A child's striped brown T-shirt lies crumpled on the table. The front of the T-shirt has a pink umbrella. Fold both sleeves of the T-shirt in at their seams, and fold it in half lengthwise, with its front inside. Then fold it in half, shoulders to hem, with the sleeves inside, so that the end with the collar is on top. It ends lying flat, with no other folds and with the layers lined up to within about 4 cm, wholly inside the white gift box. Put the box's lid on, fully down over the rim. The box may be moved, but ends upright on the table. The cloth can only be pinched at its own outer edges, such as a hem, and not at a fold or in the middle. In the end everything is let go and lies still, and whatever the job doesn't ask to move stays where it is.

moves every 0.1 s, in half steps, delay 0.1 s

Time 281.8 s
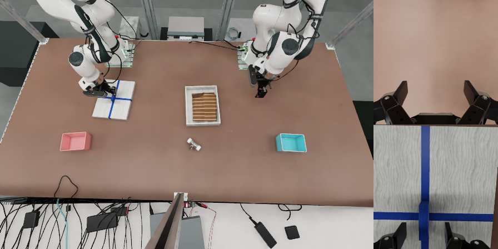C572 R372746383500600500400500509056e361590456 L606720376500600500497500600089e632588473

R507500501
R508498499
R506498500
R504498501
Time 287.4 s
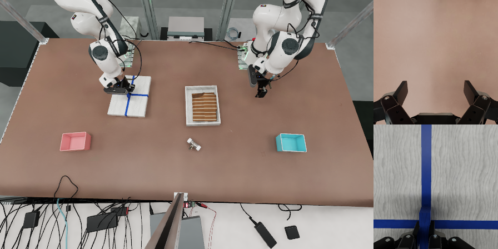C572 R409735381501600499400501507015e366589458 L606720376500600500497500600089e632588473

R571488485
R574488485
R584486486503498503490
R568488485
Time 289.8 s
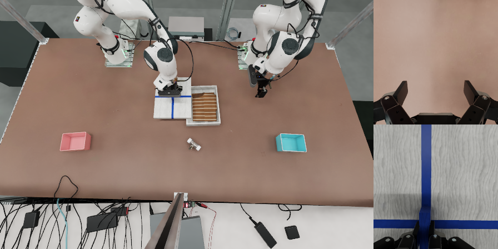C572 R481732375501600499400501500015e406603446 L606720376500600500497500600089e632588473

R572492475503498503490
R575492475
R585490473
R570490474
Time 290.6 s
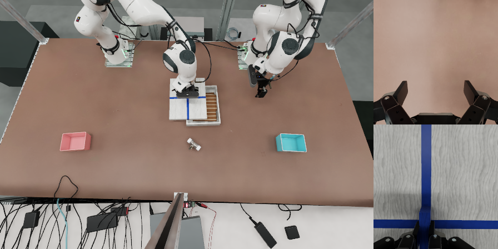C572 R505733374501600500400501498015e420615443 L606720376500600500497500600089e632588473

R567492471
R560490470
R556488472
R549488471
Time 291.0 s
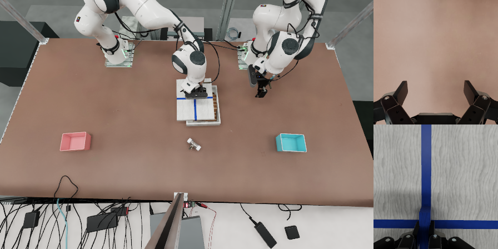C572 R516734373501600500400501497015e426622441 L606720376500600500497500600089e632588473

R541488472
R528488474
R519486475500500503490
R514486475
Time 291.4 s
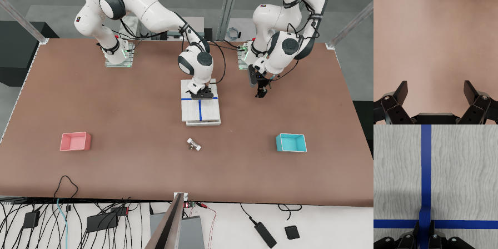C572 R523734373501600500400501496015e430628440 L606720376500600500497500600089e632588473

R513484476
R511484475
R511484475
R510484474
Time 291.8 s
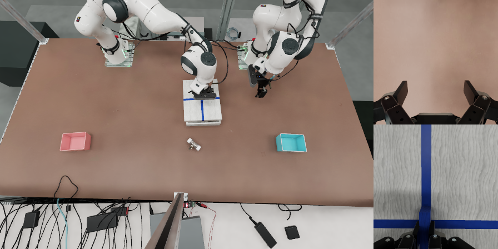C572 R526734372501600499400501496015e432631439 L606720376500600500497500600089e632588473

R504484474
R497486473
R491486474
R487484475
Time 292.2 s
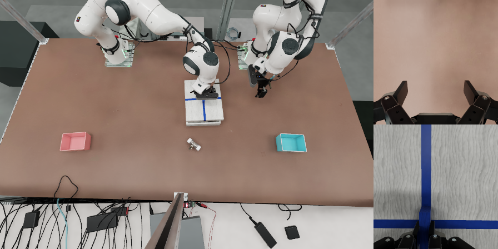C572 R529734372501600499400501495015e433634439 L606720376500600500497500600089e632588473

R485482474
R485482474
R487484475
R492490482
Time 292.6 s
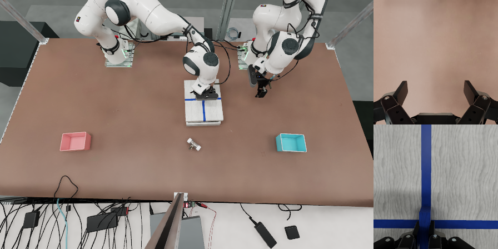C572 R528733371500600500400500496015e433634438 L606720376500600500497500600089e632588473

R495496490
hold
R502504504
R502504504
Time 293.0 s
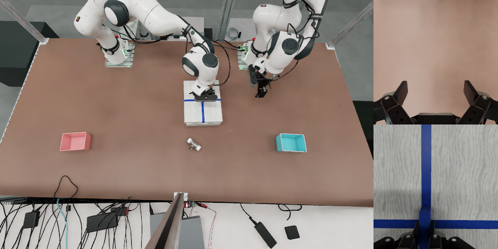C572 R527732369500600500400500498015e432634437 L606720376500600500497500600089e632588473

R502502504
hold
hold
hold
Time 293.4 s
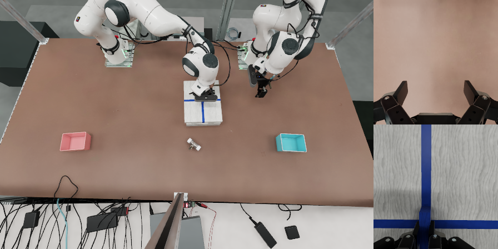C572 R527732369500600500400500497015e433635437 L606720376500600500497500600089e632588473

hold
hold
hold
hold
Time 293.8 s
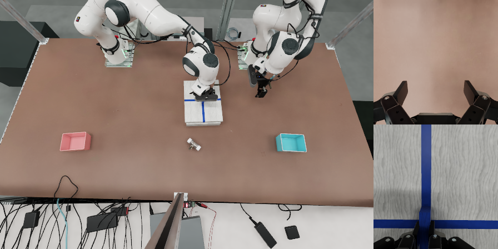C572 R527732369500600500400500497015e433634438 L606720376500600500497500600089e632588473

R493500502497500497490
R489502506495500493490
R485504511494500492490
R476504519495500490490
R471500525495500490490
R469498526494500489490
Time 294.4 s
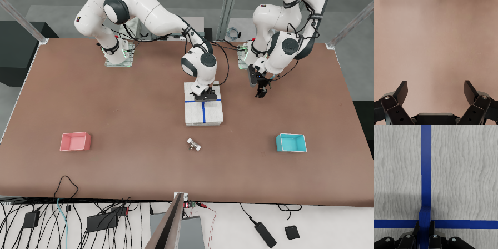C572 R528734369504600497400504496015e432632439 L606720376500600500497500600089e632588473

R469500526495500490490
R471506528495500493490
R473510525
R479516521
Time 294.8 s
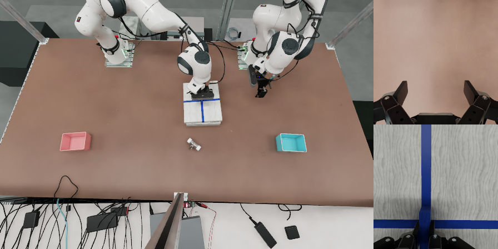C572 R526735370508599493400508496015e430627442 L606720376500600500497500600089e632588473

R484518518
R490518515
R492518512
R494520510
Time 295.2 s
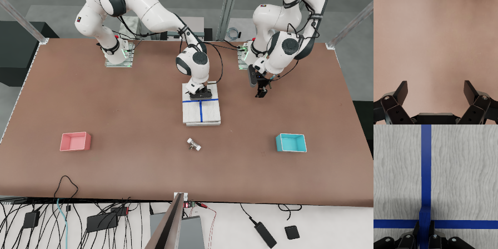C572 R524738371508599493400508497015e430626443 L606720376500600500497500600089e632588473

R502516504
R508512499
R517508493
R522506487
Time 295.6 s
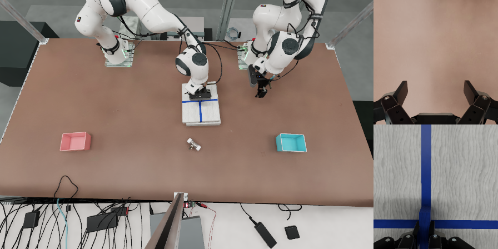C572 R523740372508599494400508497015e430627443 L606720376500600500497500600089e632588473

R526506483
R526506483
R526508483
R524508481
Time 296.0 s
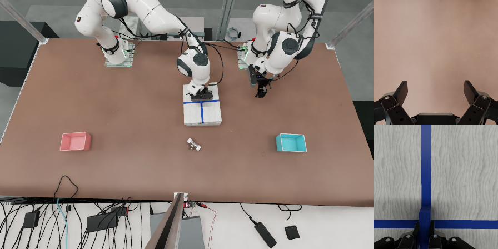C572 R526739370509599492400509497015e431629442 L606720376500600500497500600089e632588473

R524506481
R523506480
R517506483504498501490
R516506485
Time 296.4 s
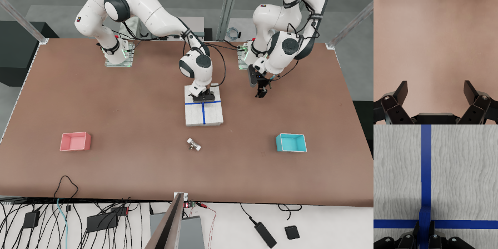C572 R528740368508599493400508496015e433632441 L606720376500600500497500600089e632588473

R513508488504500501490
R512508489503500503490
R511508491503500503490
R511506491503500503490
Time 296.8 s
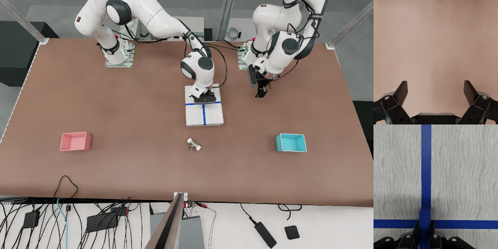C572 R529741368506600494400506496015e434635440 L606720376500600500497500600089e632588473

R509506489505500504490
R509506489
R508508491505500504490
R508510491
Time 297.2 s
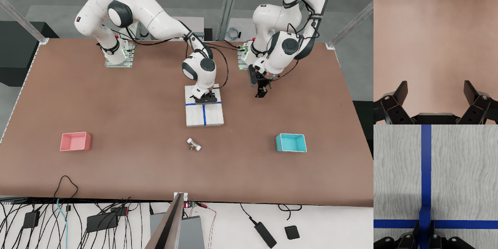C572 R529741367504600496400504495015e435638438 L606720376500600500497500600089e632588473

R508510491505502504490
R508510491
R507510492505502504490
R507510492505502504490
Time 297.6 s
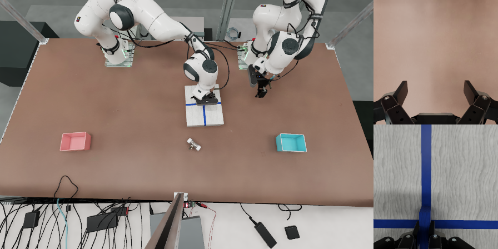C572 R530742367502600498400502495015e435641437 L606720376500600500497500600089e632588473

R505510494506502502490
R505510494504504501490
R501508498
R499506502
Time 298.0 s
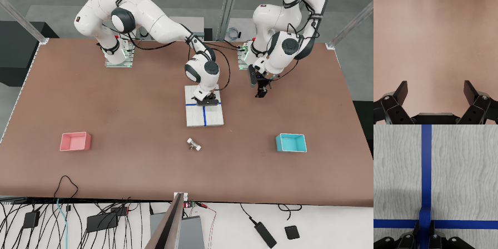C572 R530743367500600499400500494015e436643436 L606720376500600500497500600089e632588473

R493504505
R491504508
R489506509
R488508511
R489510509
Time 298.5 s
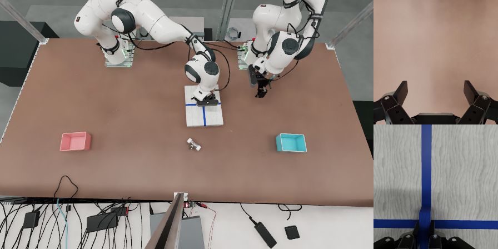C572 R529743367500600499400500495015e436644436 L606720376500600500497500600089e632588473

R492512509
R494508510
R495504509
R496502510
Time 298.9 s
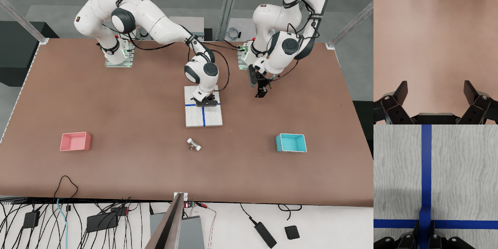C572 R529745367499600500400499495015e436644436 L606720376500600500497500600089e632588473

R498502509
R498502509
R496502507
R495500509
R495500509
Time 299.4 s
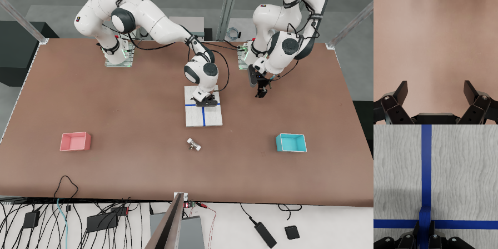C572 R529745367500600499400500495015e436643436 L606720376500600500497500600089e632588473

R495500509
R496500507
R497500503
hold
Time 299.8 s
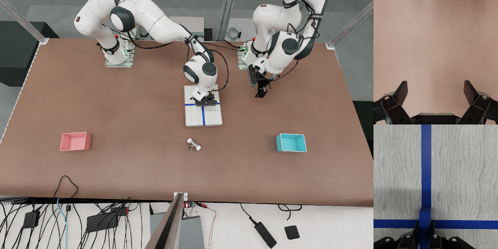C572 R528745368501600500400501496015e436642437 L606720376500600500497500600089e632588473

R500504500
R500510500
R500510500500500503535
R500510500500500503536
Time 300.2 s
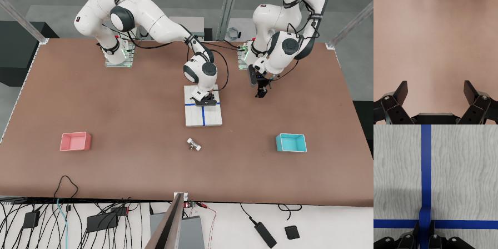C572 R528745368501600500400501496015e436642437 L606720376500600500497500600089e632588473

R500510500500500503536
R500508497500500503525
R500508494499502502512
R498506493
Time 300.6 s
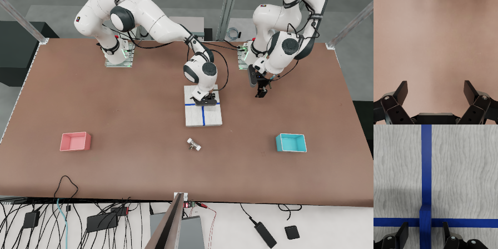C572 R528745369501600501400501496051e436642437 L606720376500600500497500600089e632588473

R498506493
R498506493
R499504492
R501504493
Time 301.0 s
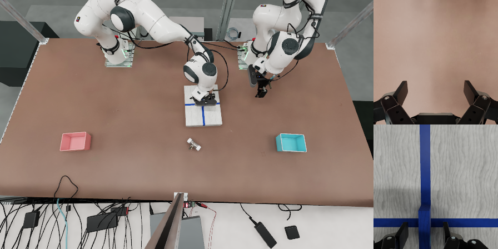C572 R528746369500600501400500496051e436642437 L606720376500600500497500600089e632588473

R501500493
R504498493
R502472494
R504446495
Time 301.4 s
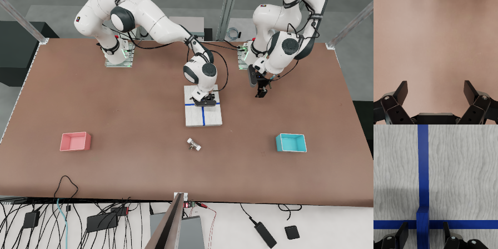C572 R528746369500600500400500497051e436642437 L606720376500600500497500600089e632588473

R493406505
R480370517
R446360543
R414362566
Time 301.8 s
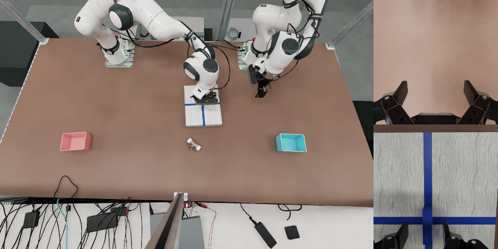C572 R529735367501600499400501497051e434638438 L606720376500600500497500600089e632588473

R414408566
R396426577505498504500
R386434579503496503500
R396446568500494503500
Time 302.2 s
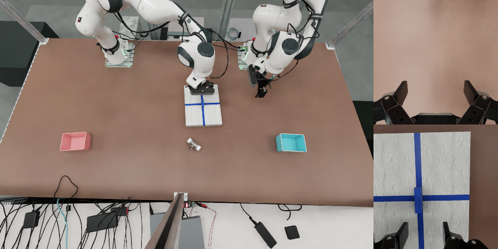C572 R520719373501600500400501499051e428622444 L606720376500600500497500600089e632588473

R409452562500494500500
R434468549500494500500
R455484533498494499500
R469498521497494500500
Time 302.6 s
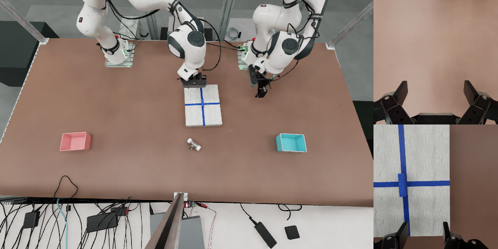C572 R511712380500600502400500499051e420611450 L606720376500600500497500600089e632588473

R478504513496494502500
R484504510496494502500
R486500509496494502500
R488496511497494500500
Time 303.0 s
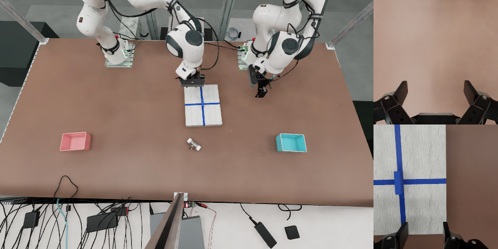C572 R509713380500600501400500498051e418609450 L606720376500600500497500600089e632588473

R489494509
R492494506
R493496502
hold
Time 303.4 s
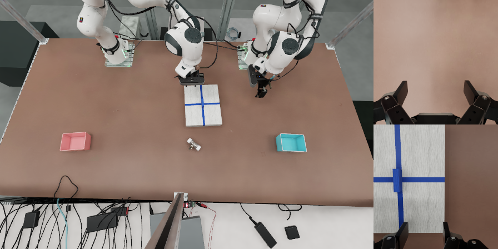C572 R507712382500600500400500497051e417608452 L606720376500600500497500600089e632588473

hold
R503504497
R505502497
R505502497
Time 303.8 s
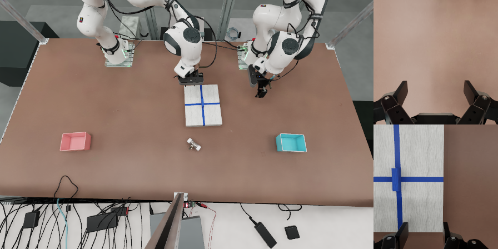C572 R507712382500600500400500496051e416607452 L606720376500600500497500600089e632588473

R505502497
R505502497
R505502497
R505502497
R505502497
R505502497
R505502497
R505502497
R504502498
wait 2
